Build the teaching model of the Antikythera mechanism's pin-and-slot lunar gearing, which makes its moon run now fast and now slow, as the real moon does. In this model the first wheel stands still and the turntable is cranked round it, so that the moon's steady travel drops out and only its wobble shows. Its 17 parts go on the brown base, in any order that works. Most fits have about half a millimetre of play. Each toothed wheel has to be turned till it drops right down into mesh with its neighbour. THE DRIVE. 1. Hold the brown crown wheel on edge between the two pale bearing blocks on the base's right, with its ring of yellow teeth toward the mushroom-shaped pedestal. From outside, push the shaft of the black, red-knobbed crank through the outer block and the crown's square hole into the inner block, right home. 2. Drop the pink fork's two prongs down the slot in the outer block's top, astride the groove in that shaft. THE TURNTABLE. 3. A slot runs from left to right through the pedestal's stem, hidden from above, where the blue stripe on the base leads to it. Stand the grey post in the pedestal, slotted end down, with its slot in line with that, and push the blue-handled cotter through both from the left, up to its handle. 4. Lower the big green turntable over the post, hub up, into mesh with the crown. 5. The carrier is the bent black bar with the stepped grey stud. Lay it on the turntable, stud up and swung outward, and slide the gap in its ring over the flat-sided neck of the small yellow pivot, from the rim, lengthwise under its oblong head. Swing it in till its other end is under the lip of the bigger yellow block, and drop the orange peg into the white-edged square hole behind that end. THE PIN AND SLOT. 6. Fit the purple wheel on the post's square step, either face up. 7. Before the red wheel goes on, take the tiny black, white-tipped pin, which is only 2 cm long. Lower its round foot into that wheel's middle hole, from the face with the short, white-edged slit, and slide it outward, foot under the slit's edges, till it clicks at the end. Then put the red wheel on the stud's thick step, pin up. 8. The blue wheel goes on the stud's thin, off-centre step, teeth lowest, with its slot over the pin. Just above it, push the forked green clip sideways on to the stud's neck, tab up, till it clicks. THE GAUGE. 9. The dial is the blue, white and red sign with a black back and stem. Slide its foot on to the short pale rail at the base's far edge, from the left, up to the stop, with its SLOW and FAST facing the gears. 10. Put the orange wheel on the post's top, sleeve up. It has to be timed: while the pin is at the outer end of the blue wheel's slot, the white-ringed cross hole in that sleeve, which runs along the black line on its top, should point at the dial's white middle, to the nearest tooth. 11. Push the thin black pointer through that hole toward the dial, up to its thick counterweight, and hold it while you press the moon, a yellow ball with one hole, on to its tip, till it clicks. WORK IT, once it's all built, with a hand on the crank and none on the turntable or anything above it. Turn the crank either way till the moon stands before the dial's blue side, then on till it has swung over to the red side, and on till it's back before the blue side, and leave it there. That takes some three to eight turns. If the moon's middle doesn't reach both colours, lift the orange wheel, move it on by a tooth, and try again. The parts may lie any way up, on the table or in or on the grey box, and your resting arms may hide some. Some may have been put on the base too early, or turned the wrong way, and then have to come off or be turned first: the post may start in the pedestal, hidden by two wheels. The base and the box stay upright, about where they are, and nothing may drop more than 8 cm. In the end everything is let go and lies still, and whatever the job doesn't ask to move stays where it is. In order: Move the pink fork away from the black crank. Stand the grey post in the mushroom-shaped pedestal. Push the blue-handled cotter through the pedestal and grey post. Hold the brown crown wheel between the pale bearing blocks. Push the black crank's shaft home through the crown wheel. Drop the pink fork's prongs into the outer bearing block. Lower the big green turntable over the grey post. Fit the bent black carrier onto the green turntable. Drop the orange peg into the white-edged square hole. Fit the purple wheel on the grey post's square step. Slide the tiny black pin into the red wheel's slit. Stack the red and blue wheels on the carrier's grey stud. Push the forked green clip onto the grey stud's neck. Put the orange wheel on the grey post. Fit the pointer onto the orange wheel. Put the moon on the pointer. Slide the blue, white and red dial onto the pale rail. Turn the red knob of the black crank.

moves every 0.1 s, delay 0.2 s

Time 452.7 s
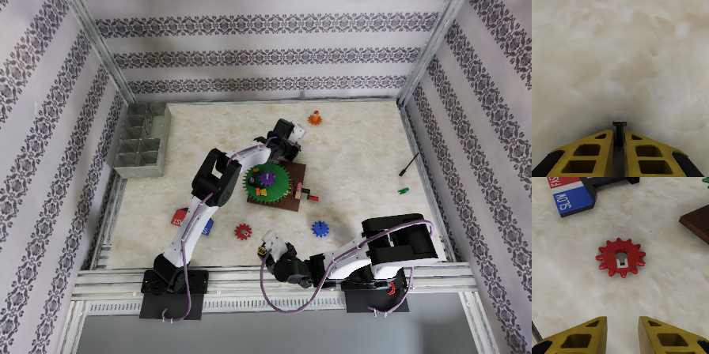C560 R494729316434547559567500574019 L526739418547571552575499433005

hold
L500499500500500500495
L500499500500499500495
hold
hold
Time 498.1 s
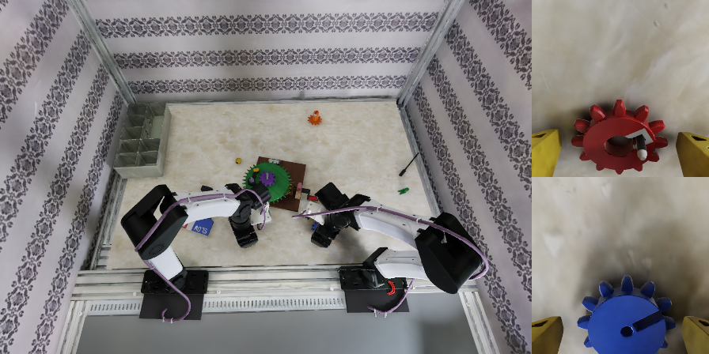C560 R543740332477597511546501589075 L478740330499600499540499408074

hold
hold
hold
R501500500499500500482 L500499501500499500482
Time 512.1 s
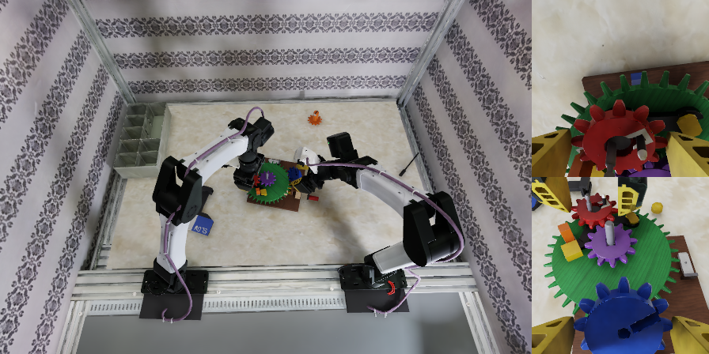C560 R520707367424562521527500596060 L485718367502600500534500594060

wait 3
L500500499
L500501499499499500490
L501502499
L501502499
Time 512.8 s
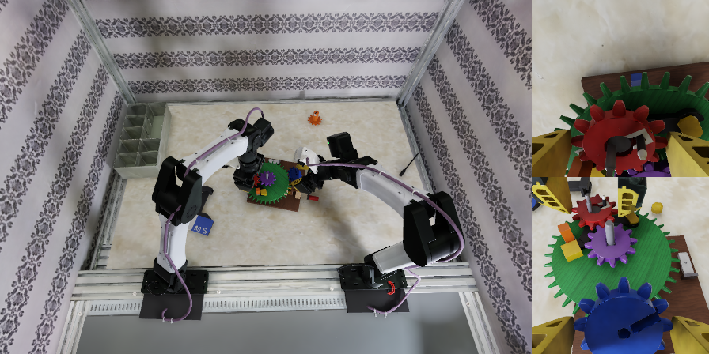C560 R520707367424562521527500596060 L485718367502600500534499594060

L500503499
L500503500
L500503499
L500503499
L500503499
L500503499
L500503499
L500502499
L500502500
L500502500
L500502500
L500502500
L500502500
hold
L500502500
L500501500500500500514
L500500500500500500506
hold
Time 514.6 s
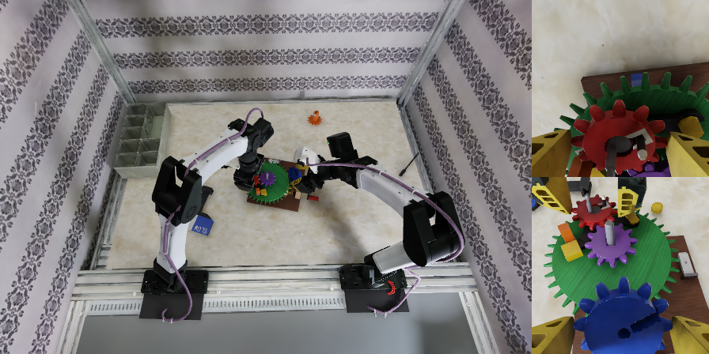C560 R520707367424562521527500596060 L485718367502600500533499594062

hold
L498490498
L496480495498500501500
L499466499502502497500
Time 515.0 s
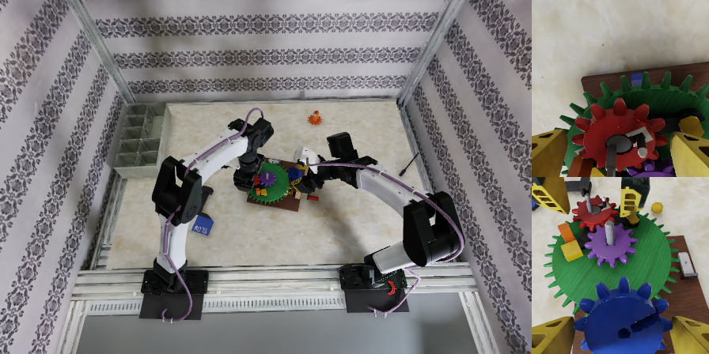C560 R520707367424562521527500596060 L485718367502600500533499594065

L503454503507505493500
L503455503508506492500
L498459504510511489500
L495464506511515486500
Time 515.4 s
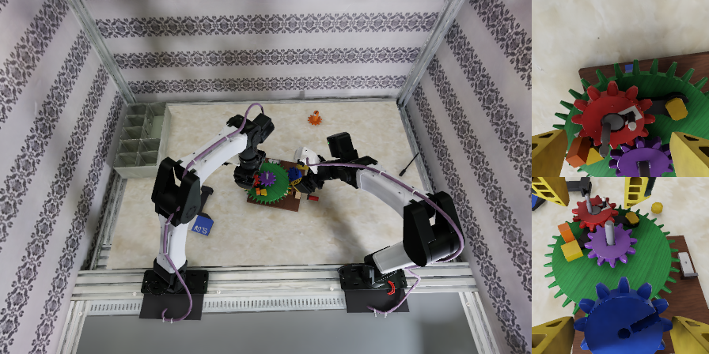C560 R520707367424562521527500596060 L486711368507600503536494593065

L492473508513519484500
L493482510515522483500
L496486512517524484500
L500485515520525483500
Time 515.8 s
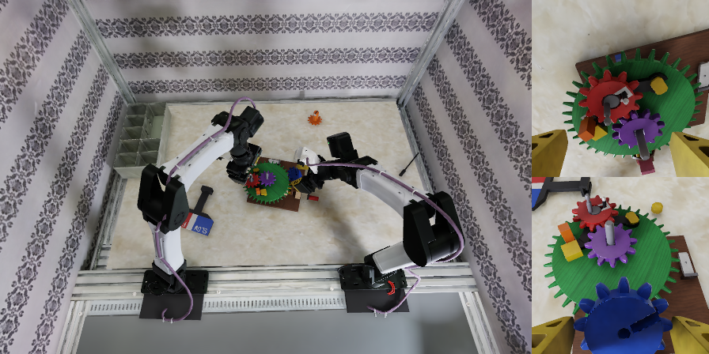C560 R520707367424562521527500596060 L482706368518598507545485588065

L501483516522526484500
L501481516524526484500
L501481516526525485500
L500481516527525486500
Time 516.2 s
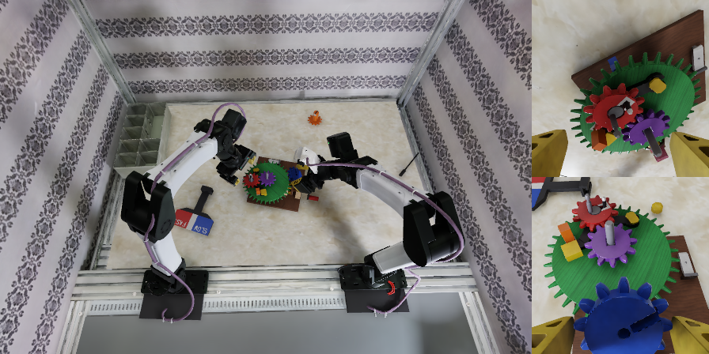C560 R520707367424562521527500596060 L479706369532594513558469575065

L500480516529524487500
L501479517530524488500
L501479517532523489500
L502478517533523489500
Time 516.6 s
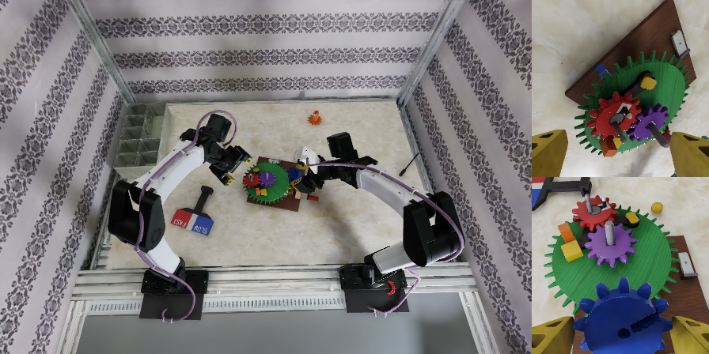C560 R520707367424562521527500596060 L476707370545587520567452556065

L501478517534522490500
L502476517535522491500
L502475517536521492500
L502474517537520493500
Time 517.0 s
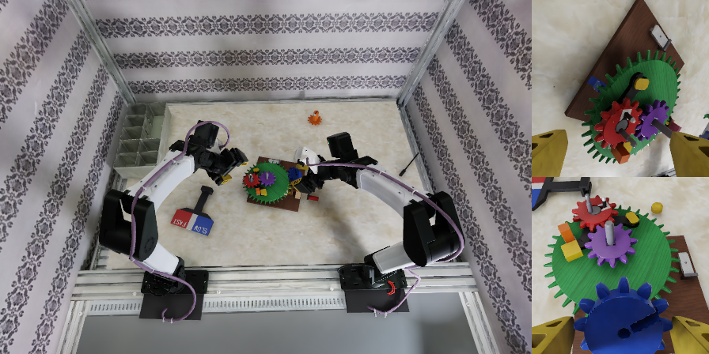C560 R520707367424562521527500596060 L474708372555579528572439533065

L501474516538520494500
L500473515538519495500
L500472514539519496500
L500471513540518497500
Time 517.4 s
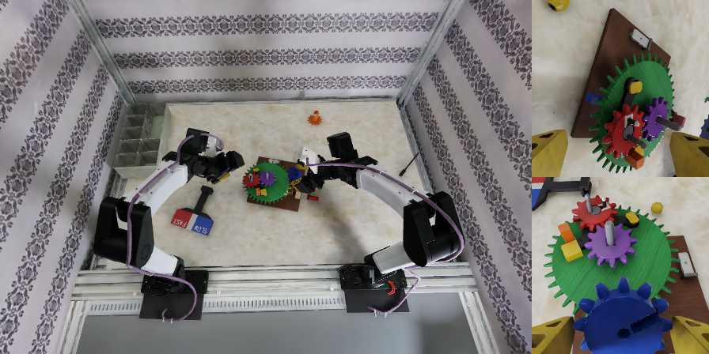C560 R520707367424562521527500596060 L472708373563568537572431504065

R494495504494501494490 L500471512541518497500
R487491508489503488490 L500470511541517498500
R478481515487504484490 L500470510539515499500
R473481515487504482490 L501469509538514499500
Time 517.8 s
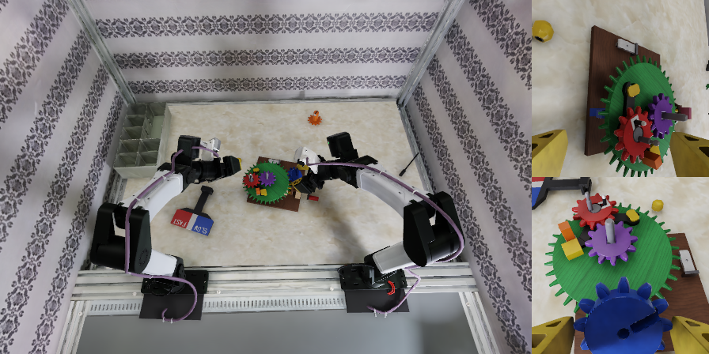C560 R517703368427566520528502596060 L470709373569559543571433478065

R478490509485504482490 L501468508535513499500
R478497503485505479490 L500469506536513500500
R476501500485505477490 L499470505537513500500
R482506498488504480490 L500472504533510500500
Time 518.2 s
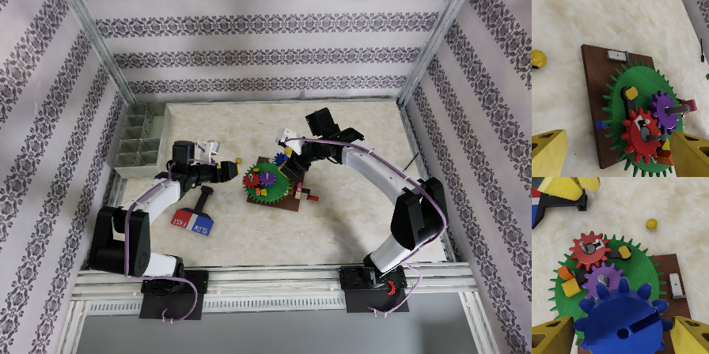C560 R507694373435574517530504595060 L469707374572551547569440460065

R481514495490504479490 L499472503534510501500
R481523493490504476490 L498471502537511502500
R473530492492503474490 L497472500539511503500
R471538488494501474490 L497473499539511503500
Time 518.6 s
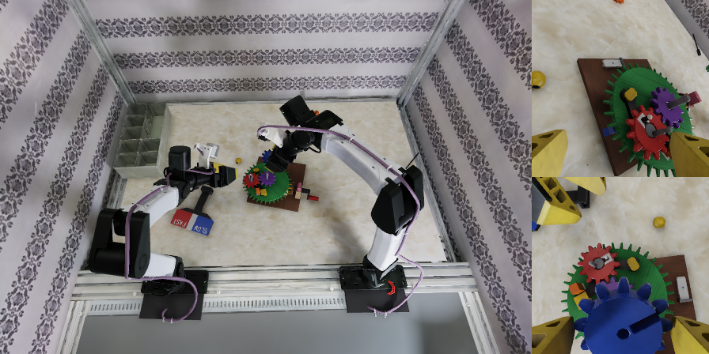C560 R498692373449585512532506595060 L468708373575543550566450444065

R485537488495502478490 L499473500535510502500
R488535491497502481490 L498473499537510503500
R486531494499502483490 L497474498539510504500
R488531497500501487490 L497480495541510505500
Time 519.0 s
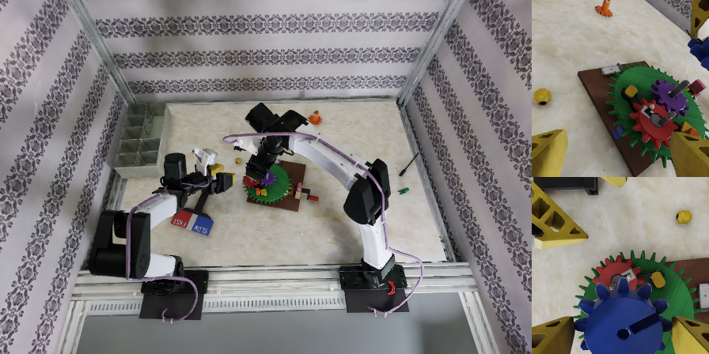C560 R487700367464593507530504595060 L467707371578535553563466430065

R493535496499500490490 L497483494542510506500
R501530498498501492490 L498496495535508505500
R503525502499502493490 L498503498529505503500
R501519505500501495490 L499505499524504502500
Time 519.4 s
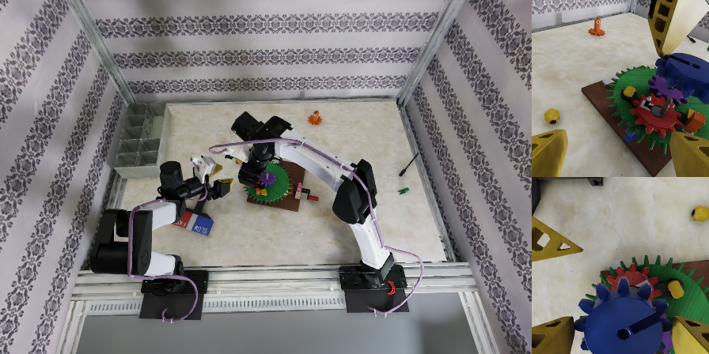C560 R484705365471596507530502595060 L466709368580525554558488420065

R501518505500501495490 L499500501522503501500
R500518504500501495490 L499493502520502501500
R500518504500501495490 L499490501517502501500
R500516503499500496490 L500490500514502501500
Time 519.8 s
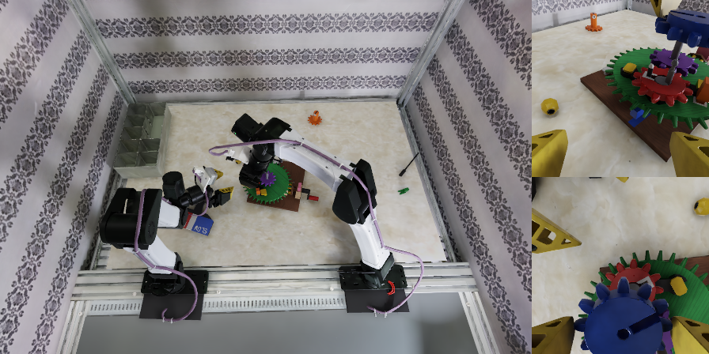C560 R485705365472596508531501595060 L465718367581523554557494418065

R499511502 L500492499512502501500
R499504501 L500496498510502501500
L500497498509502500500
R499497500 L500497498509502500500
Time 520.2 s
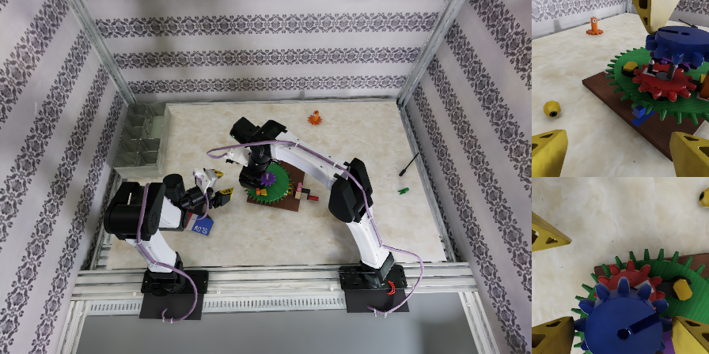C560 R485710366476597507532501595060 L465719367581522555557497418065

R499497500 L500496498509501500500
R499497500 L500492499509501500500
R499497500 L499489500509501500500
R499497500 L500487501509501500500
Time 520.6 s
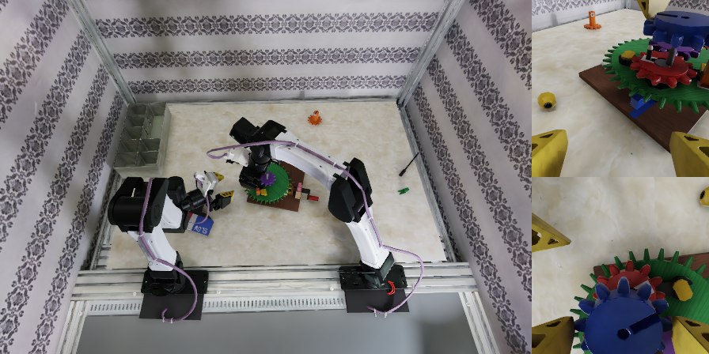C560 R485710366477597507532501595060 L465722366581522554556496417065

R499497500 L500488501509501500500
R499497500 L500488501509501500500
R499497500 L500488501509501500500
R499497500 L500490500508501500500
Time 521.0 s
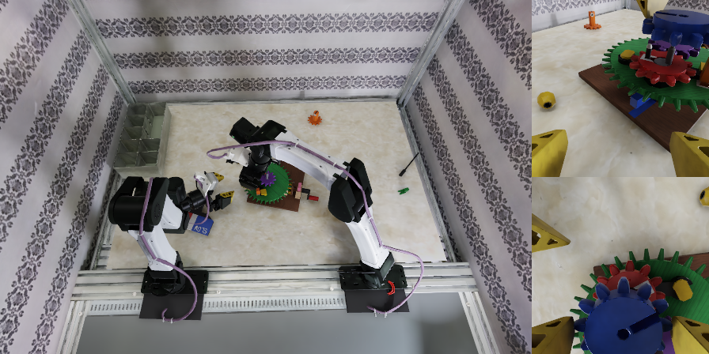C560 R485710366477597507532501595060 L465721366581521555556497417065

R499497500 L499492500506501500500
R499498500 L499495500504501501500
L500498500
L500499500
